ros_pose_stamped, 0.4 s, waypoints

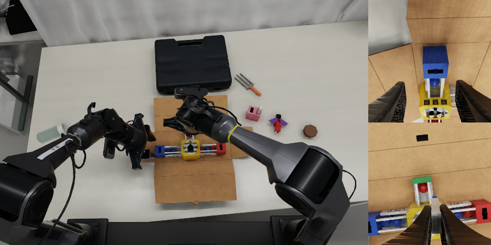R 299 -21 133, 24 -5 -97, -5 -100 4, 8. L 251 113 85, 0 -41 -91, 100 2 -1, 48. Camera -2 1 868, 39 1 -92, -1 -100 -2
right_pose: {position: {x: 0.2991, y: -0.0213, z: 0.1329}, orientation: {x: 0.992, y: -0.025, z: 0.124, w: 0.021}}
right_gripper: {position: 0.0076}
left_pose: {position: {x: 0.2513, y: 0.1128, z: 0.0852}, orientation: {x: 0.684, y: 0.698, z: -0.153, w: 0.147}}
left_gripper: {position: 0.0481}

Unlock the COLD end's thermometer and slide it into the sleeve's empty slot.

right_pose: {position: {x: 0.3536, y: -0.1389, z: 0.1269}, orientation: {x: 0.987, y: -0.104, z: 0.120, w: 0.022}}
right_gripper: {position: 0.0000}
left_pose: {position: {x: 0.2576, y: 0.0962, z: 0.0843}, orientation: {x: 0.674, y: 0.707, z: -0.151, w: 0.156}}
left_gripper: {position: 0.0483}
